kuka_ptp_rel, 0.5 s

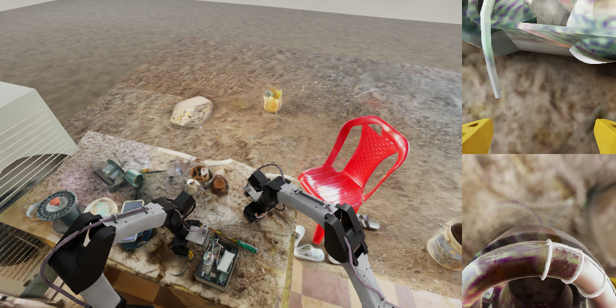R joints 40 139 118 -56 0 0, 399 -62 22, 17 14 -97, 64 -76 0, 93. L joints -30 99 57 -43 25 74, 235 189 35, -11 -40 -91, -97 25 1, 75. Camera -76 48 851, 70 2 -71, 5 -100 2

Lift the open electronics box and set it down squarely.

R: PTP_REL {A1 0.47, A2 -3.29, A3 10.71, A4 -12.70, A5 -0.98, A6 -1.15}
R: GRIP(94.0)
L: PTP_REL {A1 -0.25, A2 -6.20, A3 2.52, A4 -7.28, A5 -0.54, A6 -4.11}
L: GRIP(75.1)
